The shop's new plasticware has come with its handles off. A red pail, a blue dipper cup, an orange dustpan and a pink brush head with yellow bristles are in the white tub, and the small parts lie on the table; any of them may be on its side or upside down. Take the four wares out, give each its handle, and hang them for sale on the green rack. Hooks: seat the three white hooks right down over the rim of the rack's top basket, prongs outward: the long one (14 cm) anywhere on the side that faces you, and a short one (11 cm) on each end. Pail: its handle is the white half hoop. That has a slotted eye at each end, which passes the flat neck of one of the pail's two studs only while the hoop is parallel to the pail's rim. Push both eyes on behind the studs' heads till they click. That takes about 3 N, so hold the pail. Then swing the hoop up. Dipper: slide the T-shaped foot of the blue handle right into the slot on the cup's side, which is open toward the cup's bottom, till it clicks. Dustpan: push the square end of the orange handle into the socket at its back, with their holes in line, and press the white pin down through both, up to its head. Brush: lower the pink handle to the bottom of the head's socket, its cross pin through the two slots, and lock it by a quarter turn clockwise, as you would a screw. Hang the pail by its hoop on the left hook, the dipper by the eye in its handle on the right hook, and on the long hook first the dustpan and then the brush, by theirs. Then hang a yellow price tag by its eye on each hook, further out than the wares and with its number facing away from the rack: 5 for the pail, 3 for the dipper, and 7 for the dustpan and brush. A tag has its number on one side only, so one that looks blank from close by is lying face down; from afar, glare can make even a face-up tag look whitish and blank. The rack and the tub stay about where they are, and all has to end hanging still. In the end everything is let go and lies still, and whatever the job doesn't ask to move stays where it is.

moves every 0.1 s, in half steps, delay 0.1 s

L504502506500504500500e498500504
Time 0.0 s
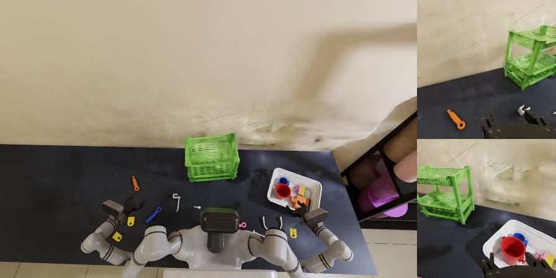C557 R611801339473560575594499535064e594780258 L400799347532557575592501461065e413781266

L516512522502512500500e492500514
L535522543504524500500e487500530
L553534561504536500500e481500544
L570546570504544504500e477498559
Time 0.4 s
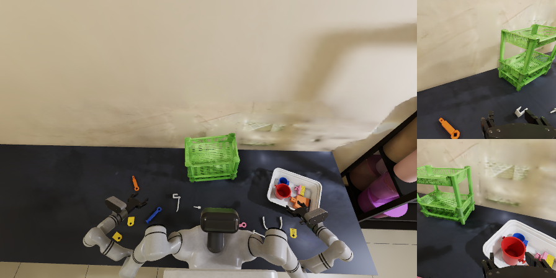C557 R611801339473560575594499535064e594780258 L405803352542556572586501449065e411781270

L580560570504550508500e478496567
L587572564502554510500e478492575
L587582552500556514500e480486578
L581588536500556520500e484482580
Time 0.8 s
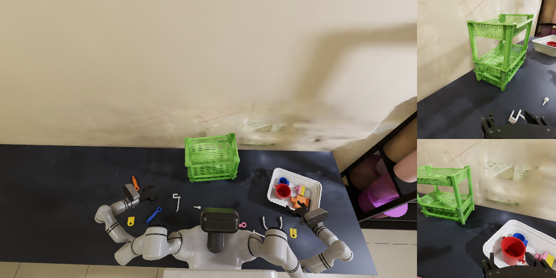C557 R611801339473560575594499535064e594780258 L422817365562558553561507421065e407780283

L566590520499554524500e488480576
L546588507497550526500e492478574
L524578497499544526500e496476566
L508566494499538524500e497478552
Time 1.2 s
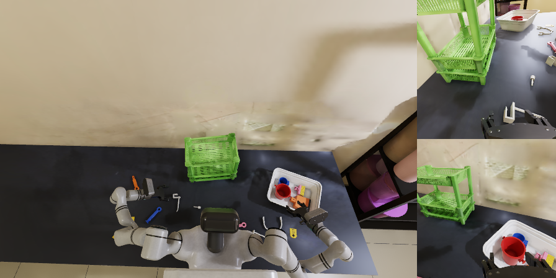C557 R611801339473560575594499535064e594780258 L434834367567568530529513405065e404776297

L498548494498528518500e499482542
L494526498500516512500e499488524
L496510500500506506500e498496508
hold
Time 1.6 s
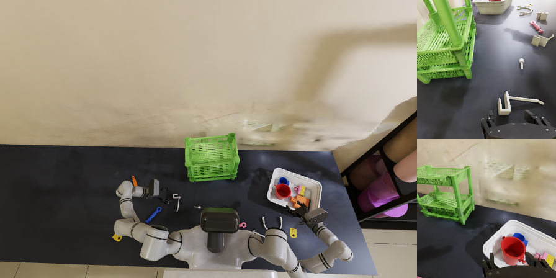C557 R611801339473560575594499535064e594780258 L435845366563577515507514401065e404773305

hold
hold
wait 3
L508508502500500500481
L514518504500502498481
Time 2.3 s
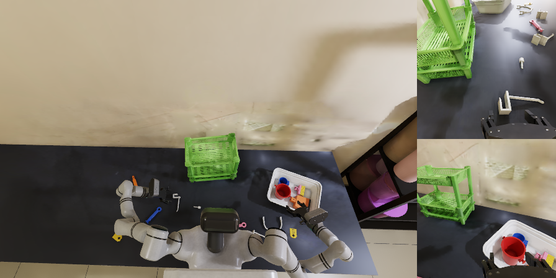C557 R611801339473560575594499535064e594780258 L435845366562577515506514401062e404773306

L522524503500504496487
L520518506
L520516506
L520520504
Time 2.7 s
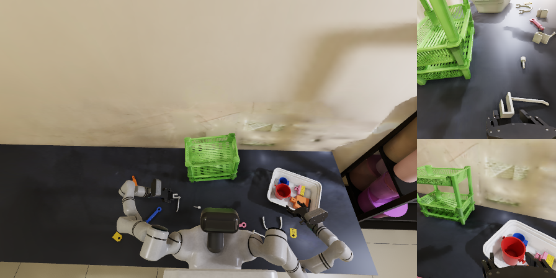C557 R611801339473560575594499535064e594780258 L438849367563576514505514401046e406773308

L524524503
L522520503
L518514502
L512510500
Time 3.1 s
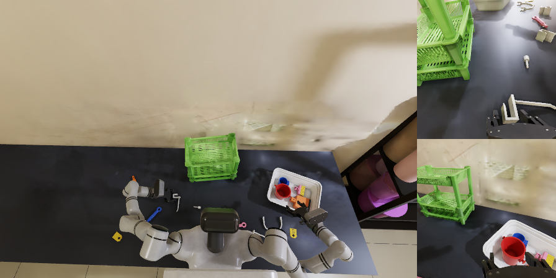C557 R611801339473560575594499535064e594780258 L441853368563576514505514401046e408775309

L510508500500500500486
L508506502500500500486
L506504500500500500486
L504502500500500500493
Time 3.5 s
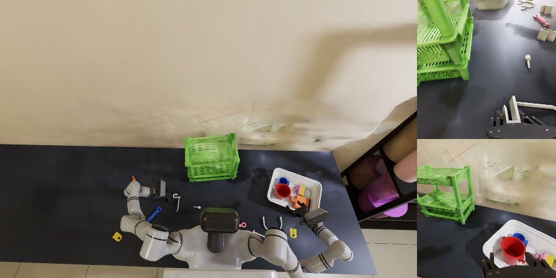C557 R611801339473560575594499535064e594780258 L443854368563577514505514401033e409776309

L504500500500500498469
L502500498500500498471
L502500498500500500478
L502500498500500500478
